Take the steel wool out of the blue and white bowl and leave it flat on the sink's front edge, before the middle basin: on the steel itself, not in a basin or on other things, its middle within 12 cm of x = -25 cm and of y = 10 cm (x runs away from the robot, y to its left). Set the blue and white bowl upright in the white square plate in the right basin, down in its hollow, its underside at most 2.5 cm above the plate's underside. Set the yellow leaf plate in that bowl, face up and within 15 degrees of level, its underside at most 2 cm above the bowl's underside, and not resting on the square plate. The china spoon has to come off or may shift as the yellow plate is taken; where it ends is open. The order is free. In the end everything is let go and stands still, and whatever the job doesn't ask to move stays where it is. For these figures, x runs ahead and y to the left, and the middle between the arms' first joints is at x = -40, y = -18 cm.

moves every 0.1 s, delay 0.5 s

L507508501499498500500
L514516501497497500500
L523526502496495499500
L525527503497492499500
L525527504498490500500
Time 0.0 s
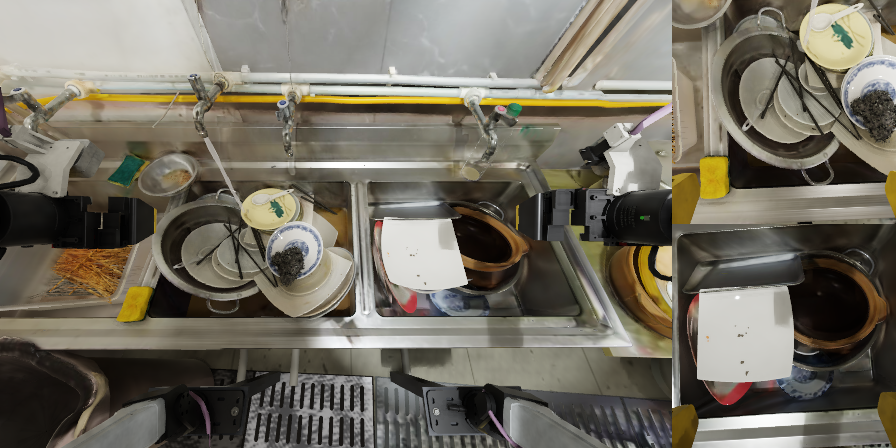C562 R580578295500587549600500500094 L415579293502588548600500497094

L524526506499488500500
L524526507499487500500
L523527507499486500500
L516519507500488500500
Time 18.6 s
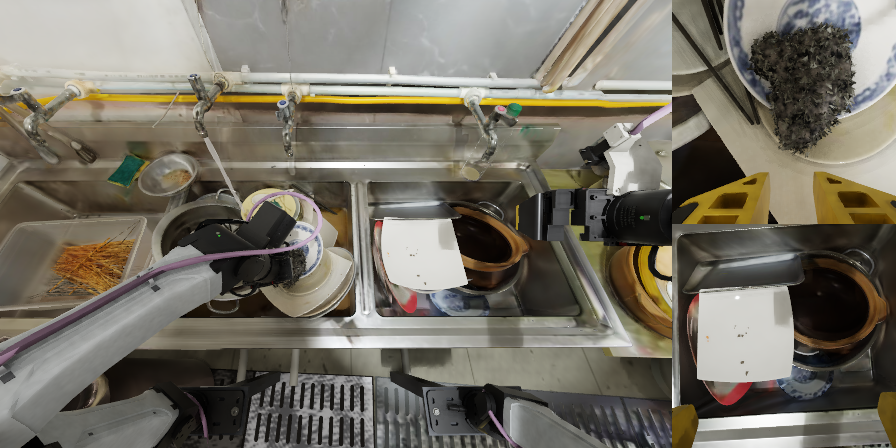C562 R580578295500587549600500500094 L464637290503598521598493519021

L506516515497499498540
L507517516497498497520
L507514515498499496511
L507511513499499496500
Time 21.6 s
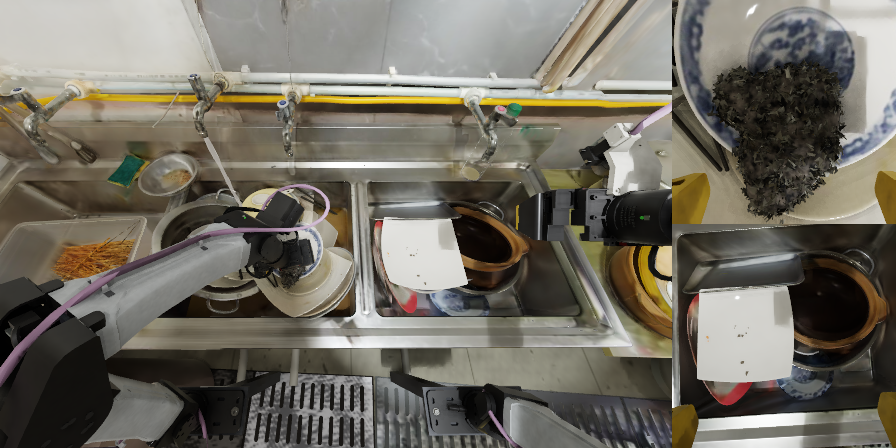C562 R580578295500587549600500500094 L468648300507598516597490522084

L500512499
L500512498
L499510497
L498509496499501500495
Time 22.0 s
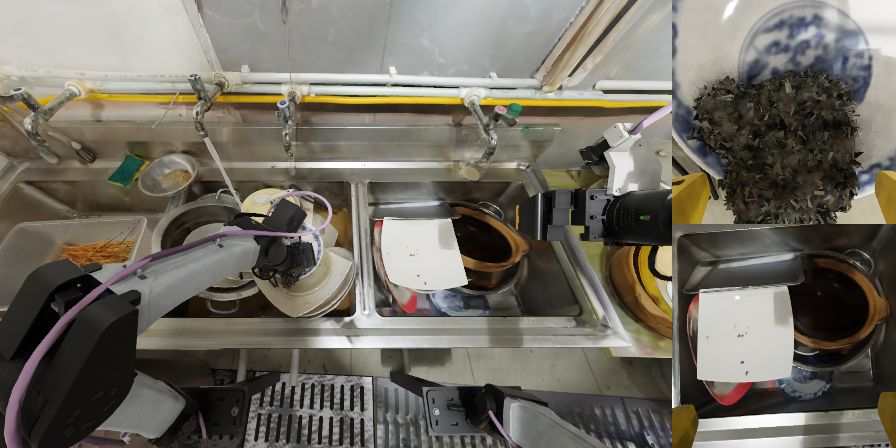C562 R580578295500587549600500500094 L469655301507598516597489521084

L498508496499501500495
L498508496499500500495
L499508496499500500495
L498507495499500501495
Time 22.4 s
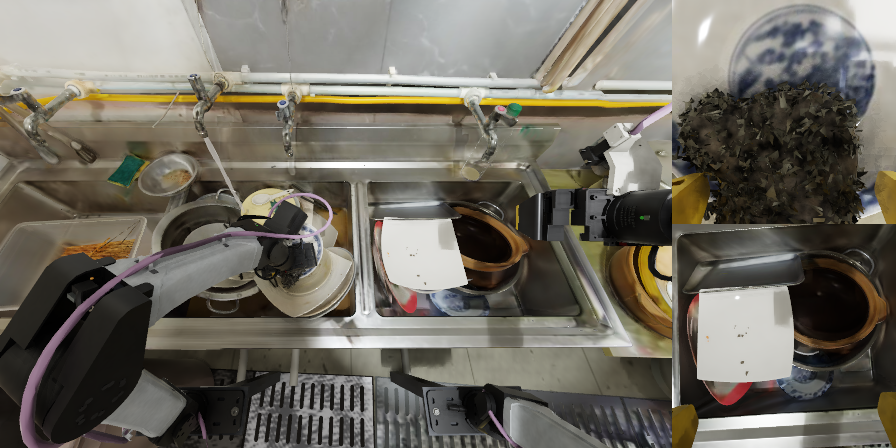C562 R580578295500587549600500500094 L469657302508598517597489521084

L498505495499500501495
L498505495498500501495
L498505495498500501495
L498504495498500501495
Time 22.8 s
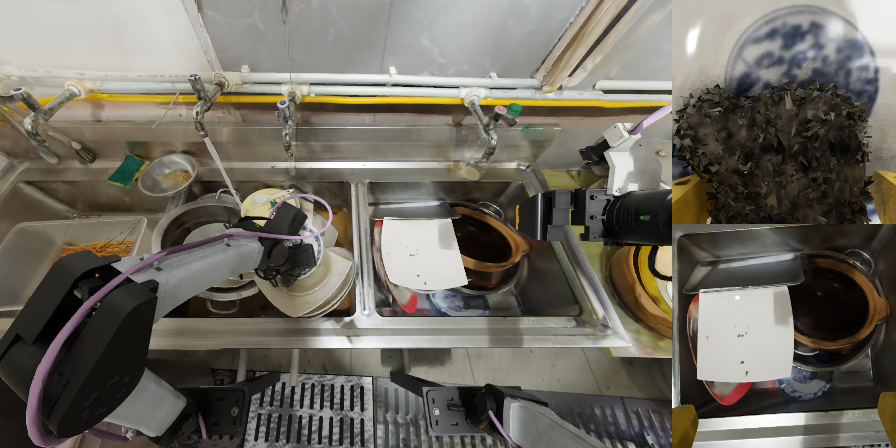C562 R580578295500587549600500500094 L469658302509598517597488520078

L498504495499500501495
L498503495499500500495
L498503495499500501495
L498502495498500501495
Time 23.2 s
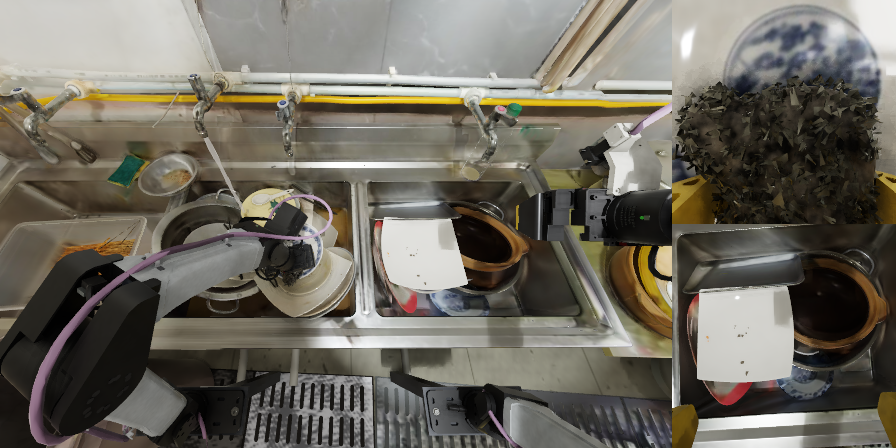C562 R580578295500587549600500500094 L469659302509598517597488520071

L498501496498500501495
L499501496498500501495
L499501497499500500495
L499501497499500500495
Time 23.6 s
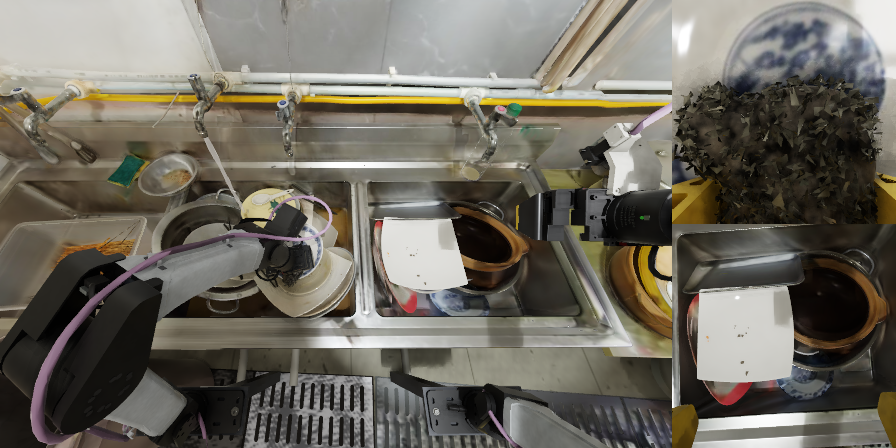C562 R580578295500587549600500500094 L469660302509598517597488520066

L499500497499500500507
L499500497
L499500497
L499500498
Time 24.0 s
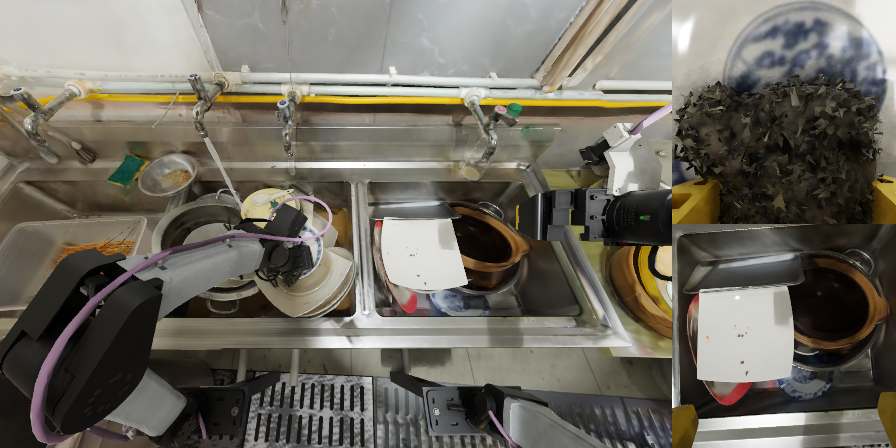C562 R580578295500587549600500500094 L469660302509598517597488520063

L499500498
L499500498
L499500498
hold
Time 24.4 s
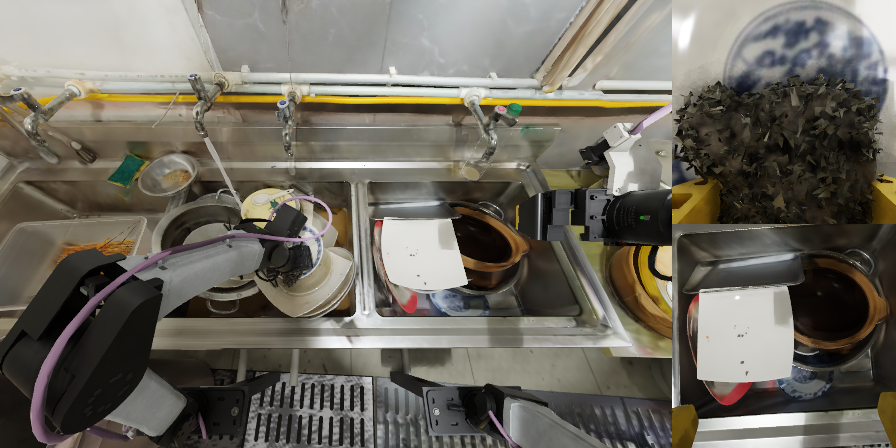C562 R580578295500587549600500500094 L469660302509598517597488520063

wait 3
L499496499
L499492499
L500489499
L501486501
L503483504
L505480507503500499500
L506481510504500498500
L508483513506500497500
L509484516507500497500
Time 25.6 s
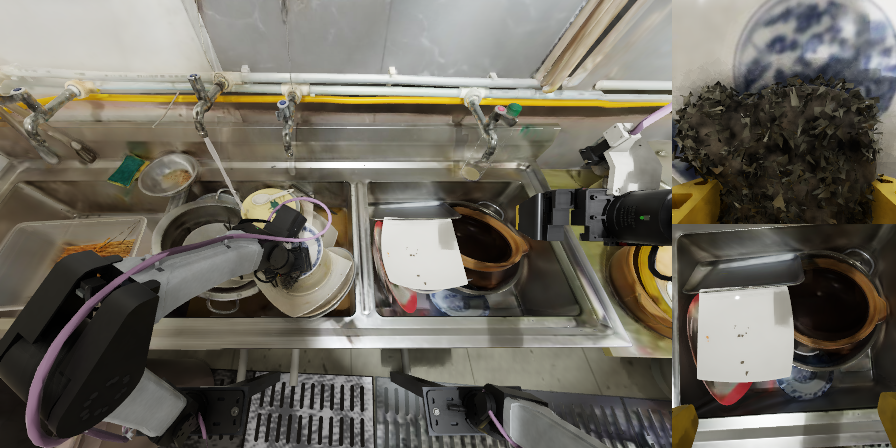C562 R580578295500587549600500500094 L468659300507599514597490520063

L510485518508500496500
L511485518508500496500
L511485519508500496500
L511485518508500496500
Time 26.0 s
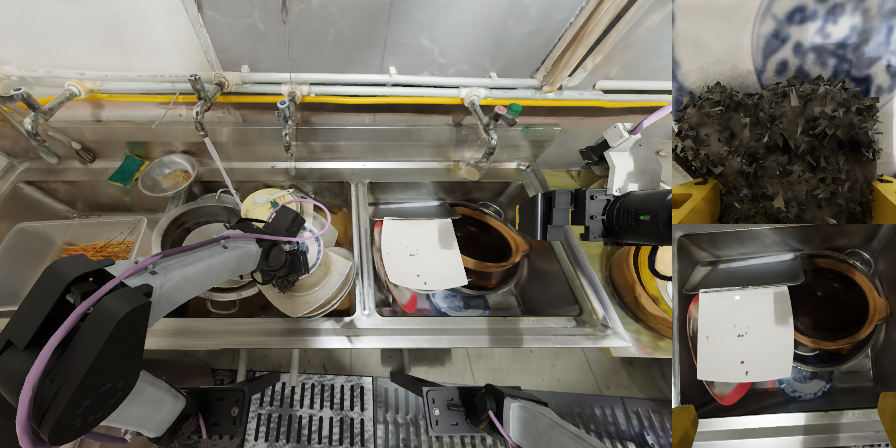C562 R580578295500587549600500500094 L467658297505599510598493521063

L508488516507500497500
L506493511505500498500
L503498506
L501500503
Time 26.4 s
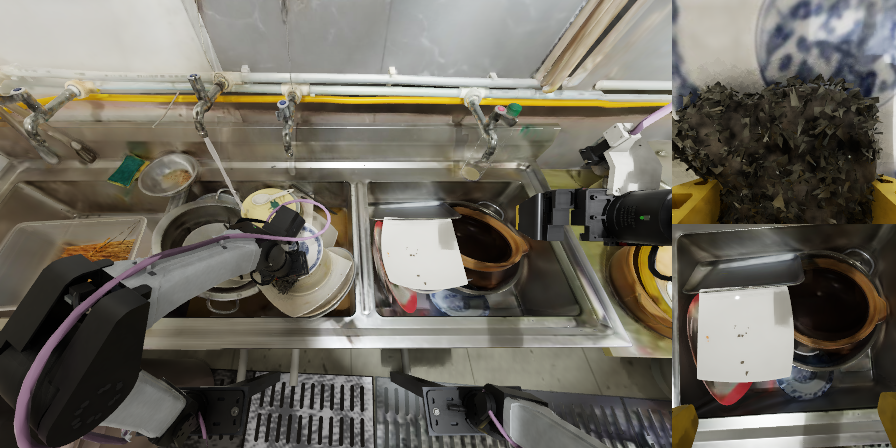C562 R580578295500587549600500500094 L466658297505599510598493521063

L500501502
hold
hold
hold
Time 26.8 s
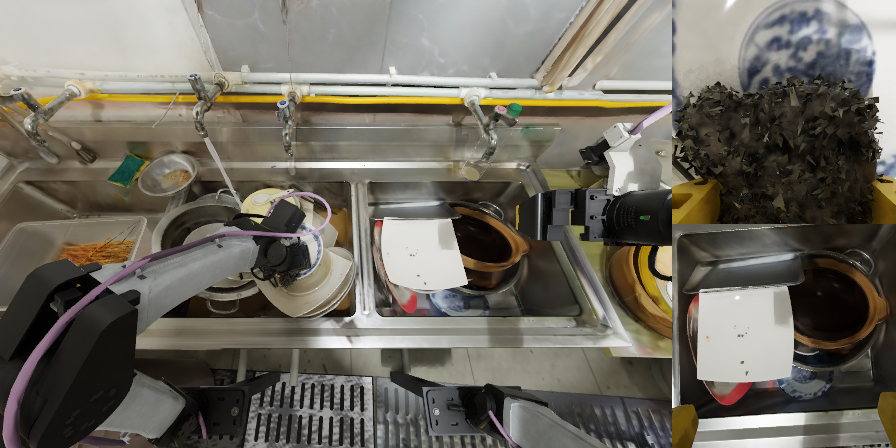C562 R580578295500587549600500500094 L468654300508599515597489520063

hold
L499490498
L499479497
L498465494
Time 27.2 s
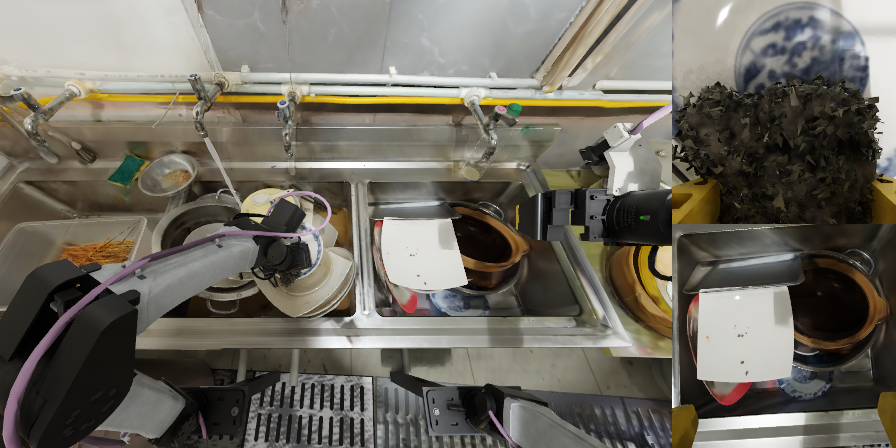C562 R580578295500587549600500500094 L469654301508598516597489520063

L497455491
L493456479
L488462468497501503500
L481477456497501506500
L477488450497501509500
L477500454497500510500
L476505455497500510500
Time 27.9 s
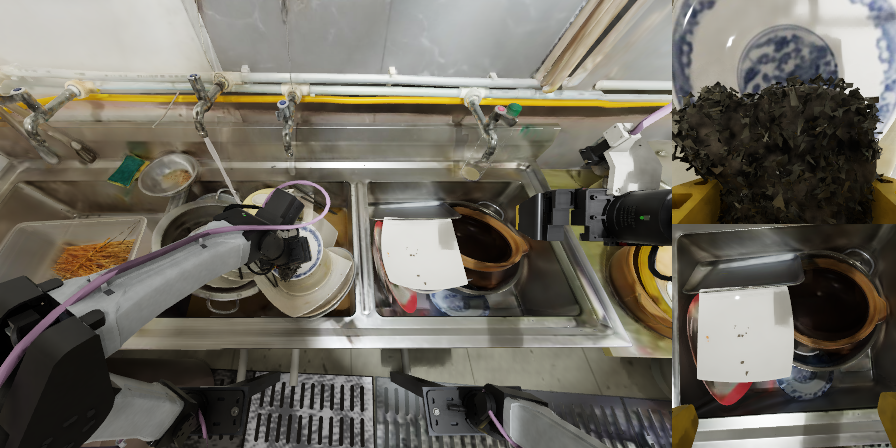C562 R580578295500587549600500500094 L469644302510598519597486520063

L476507456499500510500
L477507461499500509500
L477505460499500509500
L476505460500499509500
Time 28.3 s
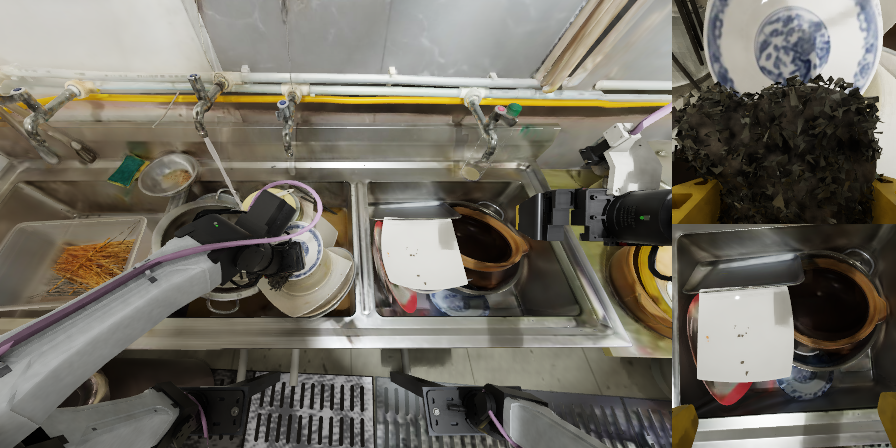C562 R580578295500587549600500500094 L466633292508597522598488518063

L477507462499499509500
L475506459499499509500
L474506460500498510500
L475507462500499510500
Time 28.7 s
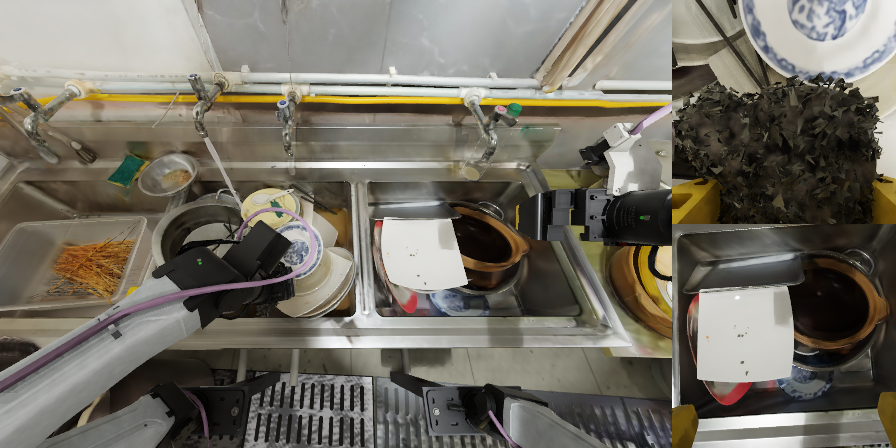C562 R580578295500587549600500500094 L462633281502597523598494516063

L476511465499498510500
L477514471499497509500
L478516474498497509500
L480513477499497508500
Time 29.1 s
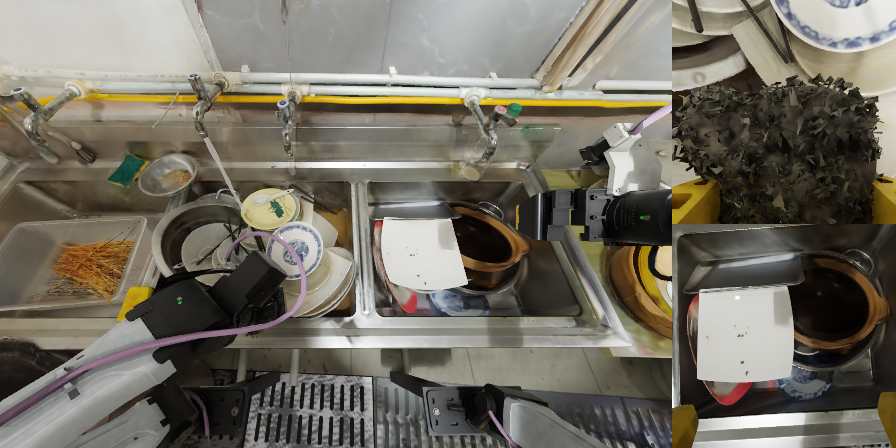C562 R580578295500587549600500500094 L458632270498596527599498515063

L483510484499497507500
L485511488498498506500
L487513491498498506500
L488515490498499506500
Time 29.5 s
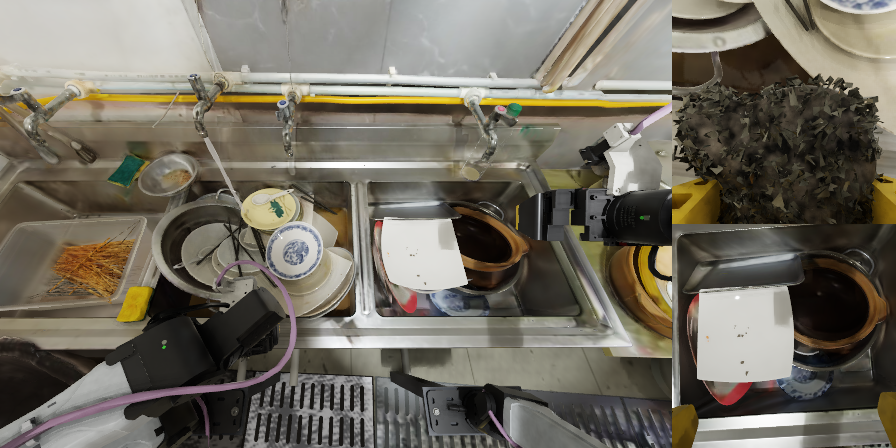C562 R580578295500587549600500500094 L455634260495596529599501514063

L489515491498499505500
L490515492499499504500
L491514493499499504500
L492511494499499504500
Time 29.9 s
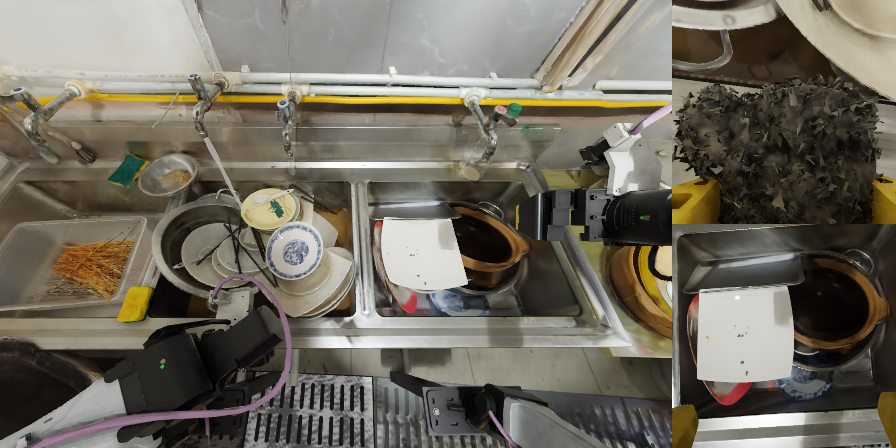C562 R580578295500587549600500500094 L453636256493595529599503515063

L493508496499499504500
L492507497499499504500
L491507497499500504500
L491507496499500504500
